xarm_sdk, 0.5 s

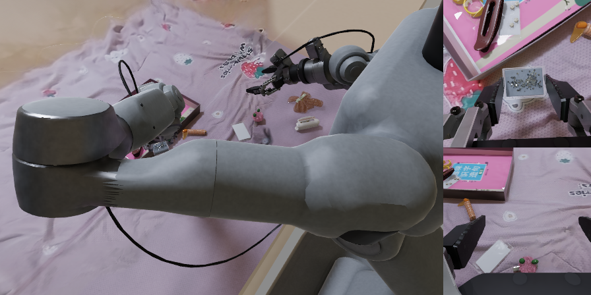R 422 -219 163, 82 9 -57, 12 -99 1, 100. L 526 105 83, 33 -16 -93, -47 -88 -1, 44. Camera 18 476 858, 37 -49 -79, -79 -61 0
right.set_servo_cartesian([421.8, -219.3, 162.7, 179.4, -55.3, 7.2])
right.set_gripper_position(850)
left.set_servo_cartesian([525.9, 105.4, 83.3, -179.1, -21.4, -28.5])
left.set_gripper_position(377)

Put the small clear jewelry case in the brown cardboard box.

left.set_servo_cartesian([667.5, 55.7, 78.2, -176.8, -24.9, -30.7])
left.set_gripper_position(278)
